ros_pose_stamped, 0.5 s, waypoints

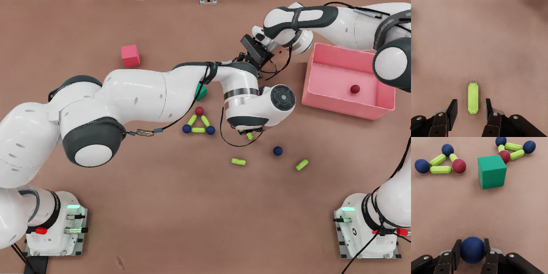R 534 -114 27, -35 60 -72, 86 51 0, 35. L 301 -151 61, 18 8 -98, 42 -91 0, 42. Camera -107 9 1032, 36 1 -93, 1 -100 0
right_pose: {position: {x: 0.5343, y: -0.1142, z: 0.0266}, orientation: {x: -0.458, y: -0.806, z: -0.186, w: 0.325}}
right_gripper: {position: 0.0349}
left_pose: {position: {x: 0.3006, y: -0.1510, z: 0.0610}, orientation: {x: -0.972, y: -0.213, z: -0.097, w: 0.021}}
left_gripper: {position: 0.0422}

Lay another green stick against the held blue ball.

right_pose: {position: {x: 0.5306, y: -0.1163, z: 0.0279}, orientation: {x: -0.458, y: -0.806, z: -0.184, w: 0.326}}
right_gripper: {position: 0.0003}
left_pose: {position: {x: 0.3005, y: -0.1509, z: 0.0611}, orientation: {x: -0.972, y: -0.213, z: -0.097, w: 0.021}}
left_gripper: {position: 0.0421}
